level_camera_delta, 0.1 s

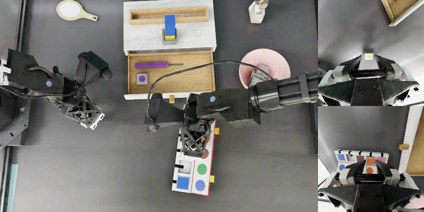R 51 770 110, -11 99 -11, 13 13 98, 31. L -233 779 177, 0 100 0, 80 0 -60, 49. Camera 804, -3 97 24, 100 4 0

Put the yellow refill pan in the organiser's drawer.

R497502497508499490489 L500500500500500500501
